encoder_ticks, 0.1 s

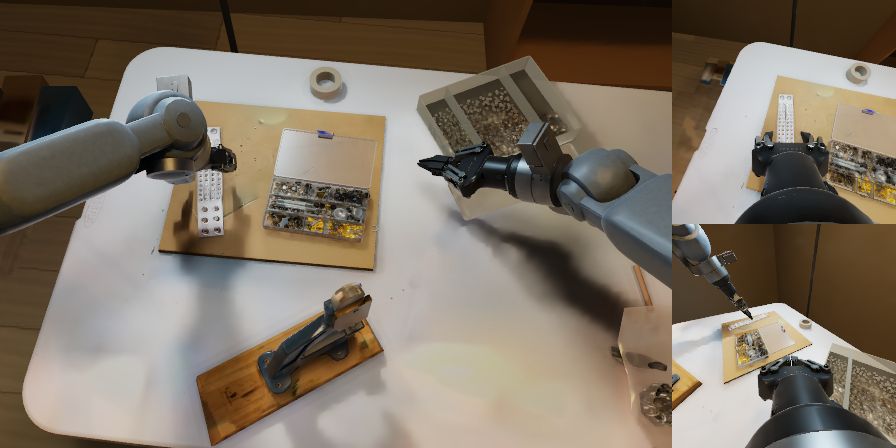R joints -154 -45 87 70 80 7 -30, 638 -136 80, 41 72 -56, 87 -50 0, 3. L joints 150 52 -96 -79 -146 24 -50, 626 230 41, 34 6 -94, 17 -99 0, 66. Camera 121 -19 925, 43 2 -90, 5 -100 0
299,1538,3037,2845,2962,2133,1712,3,3751,2635,952,1145,385,2318,1474,66

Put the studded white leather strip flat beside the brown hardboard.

289,1512,3041,2810,2964,2137,1699,2,3751,2634,953,1144,387,2319,1475,64
